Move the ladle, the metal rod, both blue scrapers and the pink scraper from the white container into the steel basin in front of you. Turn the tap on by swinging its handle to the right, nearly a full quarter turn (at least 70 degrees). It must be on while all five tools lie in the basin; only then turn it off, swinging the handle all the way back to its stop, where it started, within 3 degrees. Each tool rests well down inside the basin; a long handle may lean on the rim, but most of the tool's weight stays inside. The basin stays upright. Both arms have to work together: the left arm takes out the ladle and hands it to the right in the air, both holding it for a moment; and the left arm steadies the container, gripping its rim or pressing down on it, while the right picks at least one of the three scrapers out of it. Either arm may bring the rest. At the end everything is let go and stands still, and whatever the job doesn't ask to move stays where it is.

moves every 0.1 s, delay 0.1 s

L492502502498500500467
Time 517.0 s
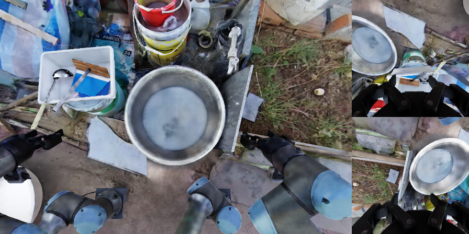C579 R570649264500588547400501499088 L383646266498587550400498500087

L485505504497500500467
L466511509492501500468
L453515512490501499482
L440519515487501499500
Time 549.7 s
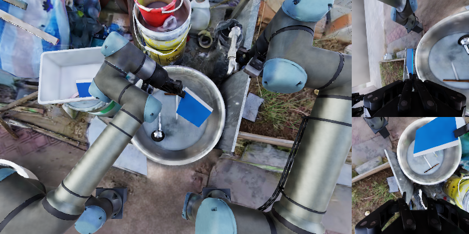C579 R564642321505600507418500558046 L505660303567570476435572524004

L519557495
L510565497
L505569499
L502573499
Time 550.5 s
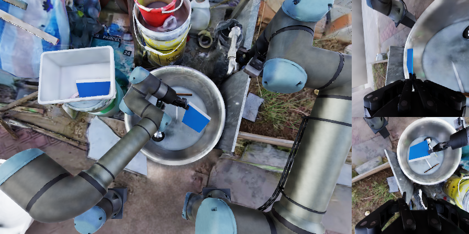C579 R564642321505600507418500558046 L512708302568569475435572524003

L501574499
L501574499
L501574499
L495562501
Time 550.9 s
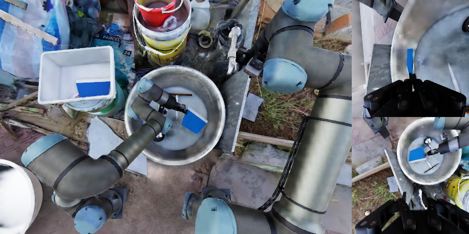C579 R564642321505600507418500558046 L512734302568569475435572524003

L490550503
L482534506
L478527508
L476521508
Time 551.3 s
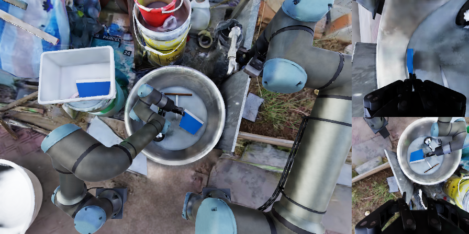C579 R564642321505600507418500558046 L508751303567570475435572524003

L476522508500500501496
L476525508501500503496
L476528509502500506496
L475531509503500508496
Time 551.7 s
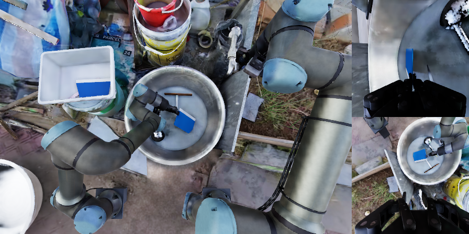C579 R564642321505600507418500558046 L500759306566571476433570525004

L476532508503500509495
L477530508503500509495
L477530507503500509494
L482522506502500507520
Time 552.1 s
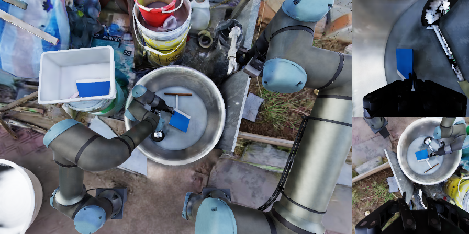C579 R564642321505600507418500558046 L491769309558579479426562528006

L488516505501500505519
L495508502500500502519
L498504501500500501512
hold
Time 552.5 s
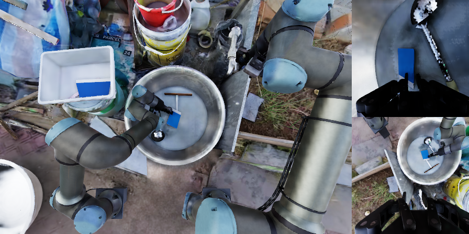C579 R564642321505600507418500558046 L488774311554582480423557529025

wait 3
L498494500500499502500
L498487500501498503500
L496468500502496507500
L495455500503494510500
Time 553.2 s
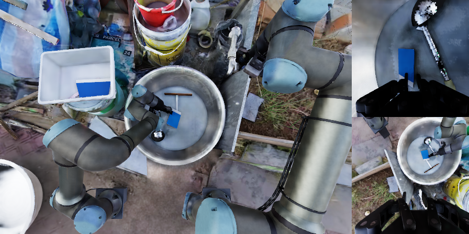C579 R564642321505600507418500558046 L487772310551584481421555527025

L493443501503493513500
L492442501503492513500
L488435502502493512505
L484428503502494510505
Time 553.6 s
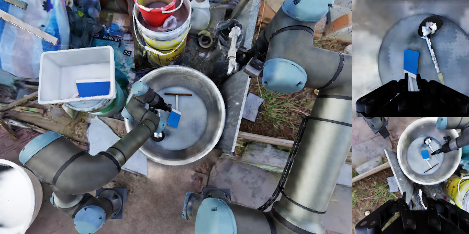C579 R564642321505600507418500558046 L484753311539591488411541521025

L480422505502495509505
L479421505502495508500
L478421506502495507500
L478422505502496507500
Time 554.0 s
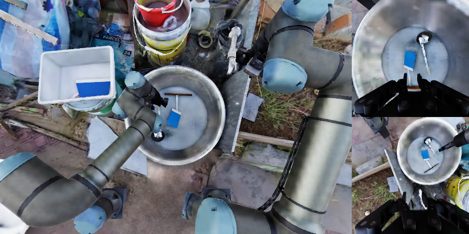C579 R564642321505600507418500558046 L476726312529595492406530516031

L477421506502496507500
L477421505502496508500
L475423506502495507500
L473427506502495506500
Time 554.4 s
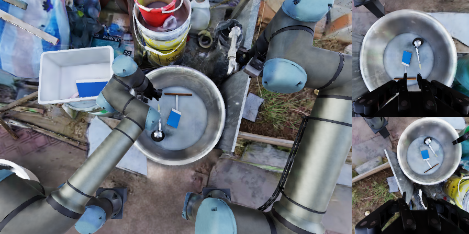C579 R564642321505600507418500558046 L468697314520598495403520511031

L468434508502494504500
L464440508502494504500
L457449510502494502500
L454455511501494501500
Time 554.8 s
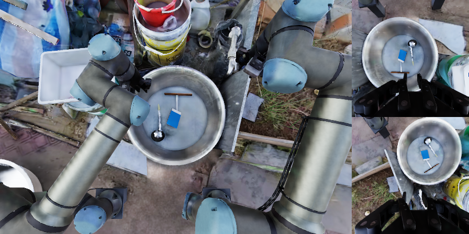C579 R564642321505600507418500558046 L456674316514599499401514505031

L447464513501493499500
L444470513501492498500
L436480515502492495500
L432485516502492494500
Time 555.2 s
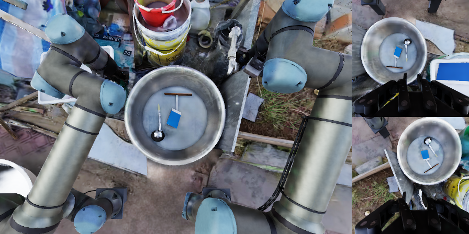C579 R564642321505600507418500558046 L437662321515599501401515496031

L427493518502491493500
L425497519501490492500
L423502520501490492500
L423501520501491492500
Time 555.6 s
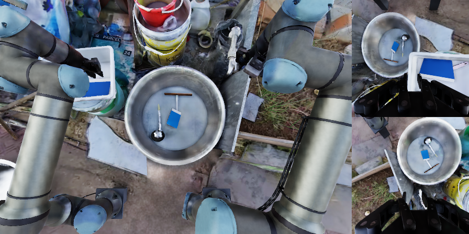C579 R564642321505600507418500558046 L410660328523597505404524485031

L427507517501492493500
L430512515501493493500
L446519510501495495500
L460521507501497497500
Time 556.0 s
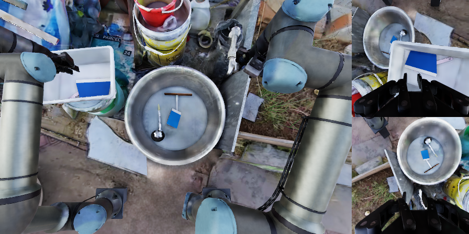C579 R564642321505600507418500558046 L384663334531595508409533475031

L472528503
L473532502
L476534501
L477532500
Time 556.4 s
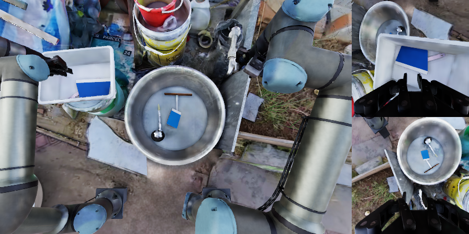C579 R564642321505600507418500558046 L373673335533594510410534474031

L483525500
L487517500
L495508501
L497504500
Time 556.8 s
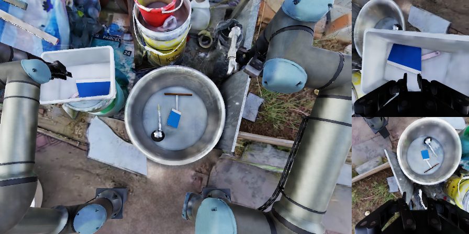C579 R564642321505600507418500558046 L367681335533594510410534474031

hold
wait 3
L500504500501500498500
L500509500501500496500
L499521500502500492500
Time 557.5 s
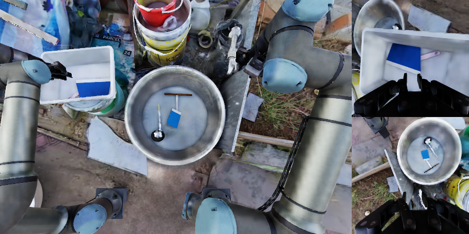C579 R564642321505600507418500558046 L366682335534593510410536474031

L498529500503500488500
L497535499504500487500
L497534499504500488500
L498527499502500493500
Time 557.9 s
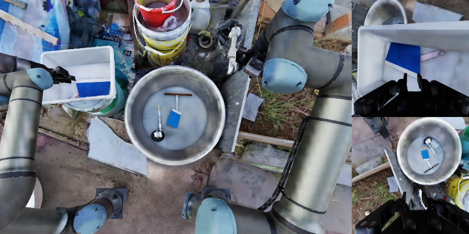C579 R564642321505600507418500558046 L366692335547587514416549476031

L499521500501500496500
L500515500
L500516500
L500510500
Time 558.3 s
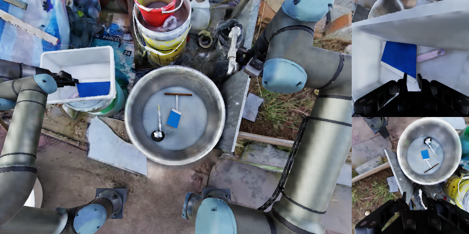C579 R564642321505600507418500558046 L365700335551585515419553477031

L500505500
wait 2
L502500501500500499500
L504499501501500497500
L506499502501500496491
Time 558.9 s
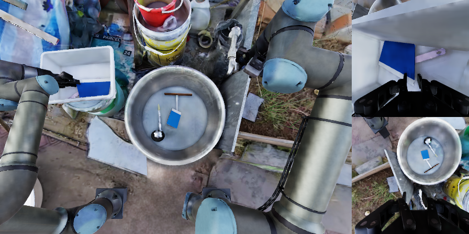C579 R564642321505600507418500558046 L366702335552584515419554477031

L506499502501500496491
L503501501500500498491
L501503501
L500503500
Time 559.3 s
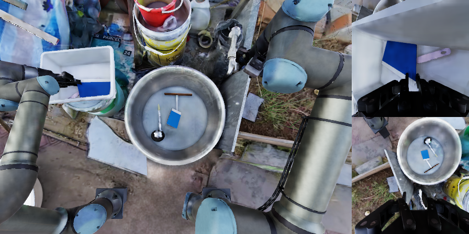C579 R564642321505600507418500558046 L368702335555582516421557477022

L500503500
L500501500500500500478
L500500500501500500478
L500500500500500500478
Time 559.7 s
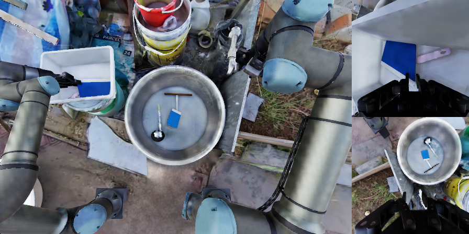C579 R564642321505600507418500558046 L367703335555582516421557477018

L500500500500500500485
L500500500500500500485
L500500501500500500485
hold
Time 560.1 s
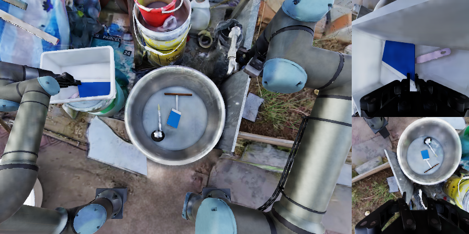C579 R564642321505600507418500558046 L367703335555582516421558477014

hold
hold
L501491500
L502481500
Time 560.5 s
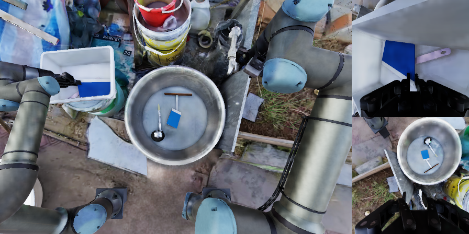C579 R564642321505600507418500558046 L367703335555582516422558477014

L503473501
L504472502
L506469502501500500487
L509466502501500500488
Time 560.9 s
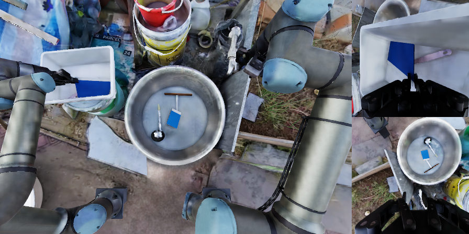C579 R564642321505600507418500558046 L368695336555582516421557477011

L514462504501500500489
L517461505500500500490
L524460507500500500492
L528461508500500500492
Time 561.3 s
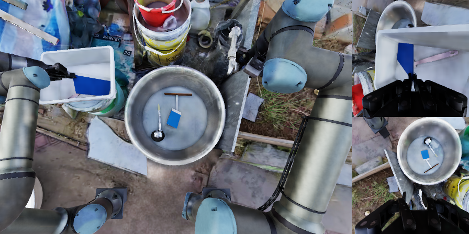C579 R564642321505600507418500558046 L373682337555582516422558477007

L528459508501500499493
L524457507501500499494
L512450503502500496495
L503446500502500494500
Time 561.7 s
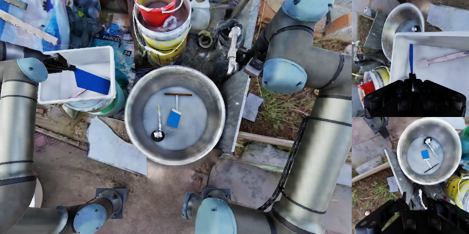C579 R564642321505600507418500558046 L382668340556581516422559477003

L494444498503500493500
L493446498502500494500
L494461499502500495497
L496473499501500496497
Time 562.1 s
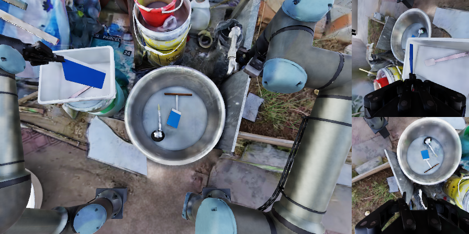C579 R564642321505600507418500558046 L381648339562576518427565479003

L499489499
L500495500
hold
hold
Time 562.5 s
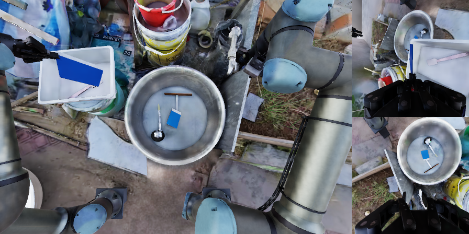C579 R564642321505600507418500558046 L380644339564574519429567479003

hold
L508500498500501500497
L516501495500502500497
L538501489500505500497
L553501485500507499497
L566501481500509499497
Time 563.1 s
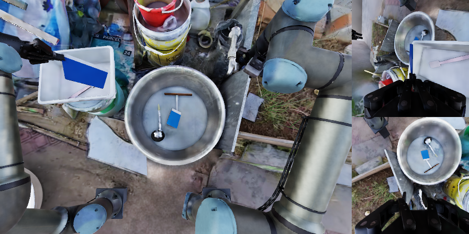C579 R564642321505600507418500558046 L388645337565574516428567482003

L568502481501510499497
L570502480501510499497
L570502480500510499497
L569502480500509499497
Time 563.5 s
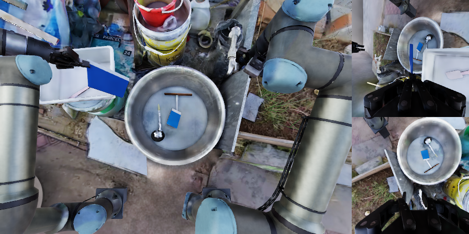C579 R564642321505600507418500558046 L413646330568573508427568491003

L569502480500510499497
L569502480500510499497
L569502480500510499497
L569502480500509499497
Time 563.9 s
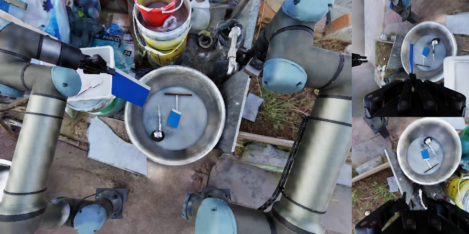C579 R564642321505600507418500558046 L438647323569572499428569499003

L569502480501509498497
L570502480500510498497
L570502480500510499497
L569503480500510499497
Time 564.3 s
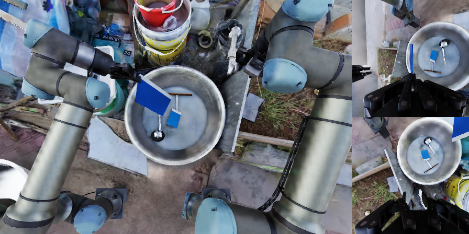C579 R564642321505600507418500558046 L464649315570571491429570508003

L568504481501509499497
L564508482500509499497
L561513483500509499497
L553520485500508499497
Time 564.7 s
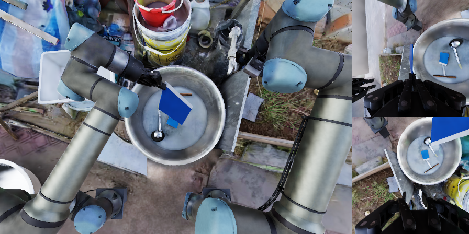C579 R564642321505600507418500558046 L488651308569570483432571517003

L548524487500507499497
L539534489500505500497
L534539490500504500497
L525548492500503500497
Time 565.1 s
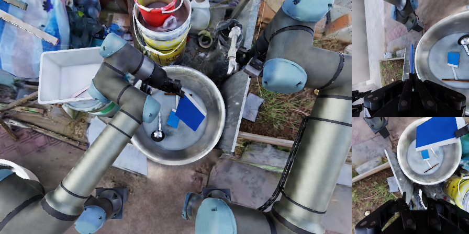C579 R564642321505600507418500558046 L504661304568570477434572522003

L521552494500503500497
L513561497
L508565498
L502570499
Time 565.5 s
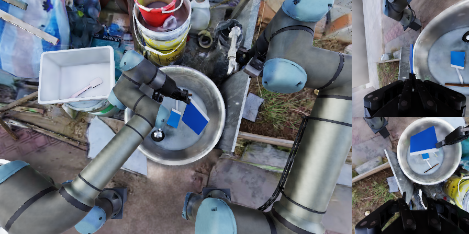C579 R564642321505600507418500558046 L511680302567570475435572524003

L502571499
L501572499
L501572499
L501572499
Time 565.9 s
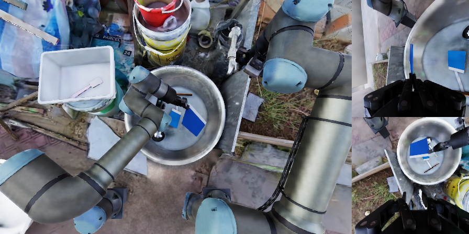C579 R564642321505600507418500558046 L512706302567570475435572524003

L501572499
L501572499
L501572499
L496562501
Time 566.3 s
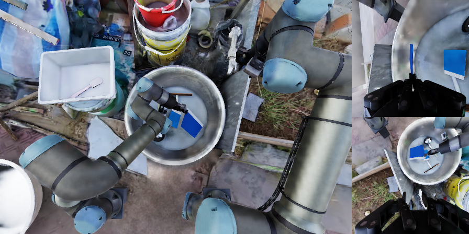C579 R564642321505600507418500558046 L512732301567570475435572524003

L491552503
L483535506
L479526508
L477520509
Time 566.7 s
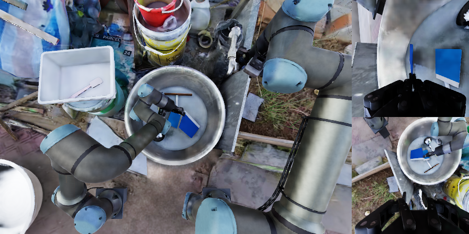C579 R564642321505600507418500558046 L508750303567570475435572524003

L476521509
L476523508500500503497
L475525509501500505497
L475528509503500508496
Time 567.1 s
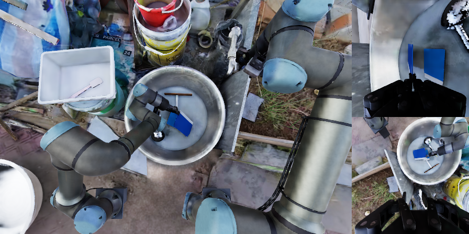C579 R564642321505600507418500558046 L500758306566571475434571525004

L475528510504500509495
L476528509504500510495
L476528508503500509494
L482521506502500506519
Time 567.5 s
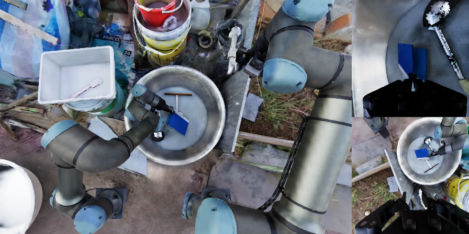C579 R564642321505600507418500558046 L492767309558579479426562528006

L487514505501500504519
L494506502500500502519
L497502502500500501510
L500500501
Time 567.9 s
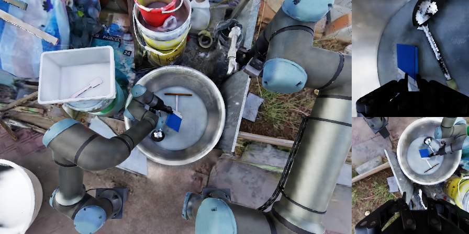C579 R564642321505600507418500558046 L487772310554582480424558528025

hold
L499493501501499502500
L498487500501499504500
L496468500502497508500
L495456501503496510500
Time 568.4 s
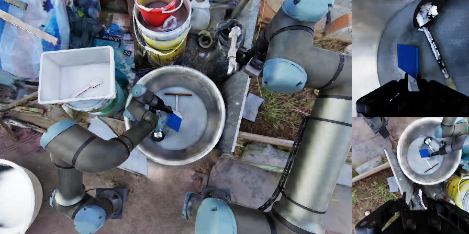C579 R564642321505600507418500558046 L487769311551584481421555528025

L492444501504495512500
L491443501503495513500
L487435502503495512524
L484429503503495511524
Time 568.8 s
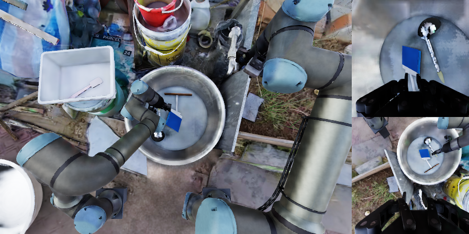C579 R564642321505600507418500558046 L484751311539591487412541525026

L480423505503496509523
L479422505502497508512
R491501500499501502500 L478422506502497507500
R481502500499502503500 L476422505502497507500
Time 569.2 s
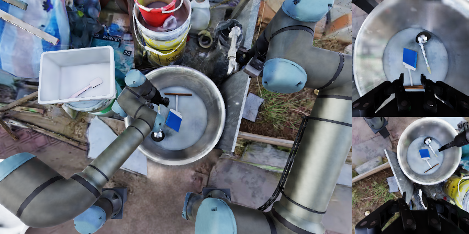C579 R564642321505600507418500558046 L477724312529595491407530521049

R457505500496505506500 L476422505503496507500
R441508500494507508500 L476422505503497508500
R427510500492508510500 L474425506503496507500
R425510500493508511500 L472428506502497507500
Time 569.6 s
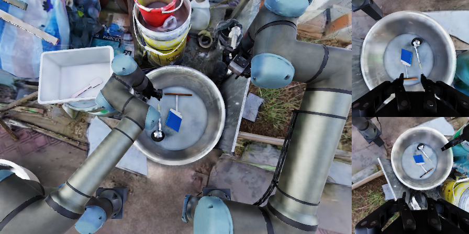C579 R548644321497600501422497563046 L468696314520598495404520518049

R422510500493508511500 L466436505502496506500
R422510500492508511500 L462441505501497505500
R422511500492508510500 L455451505501496504500
R423511499492508510500 L451456506501496503500
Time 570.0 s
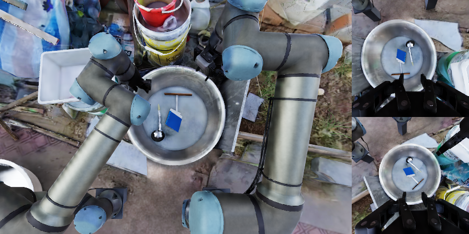C579 R520648321483598493430493571046 L456674316512599497402513514049

R423511499493508510500 L445467506502496502500
R423510499492508511500 L441472506501496501500
R423510500492508511500 L434482506501496500500
R423510500492508511500 L430487506501496500500
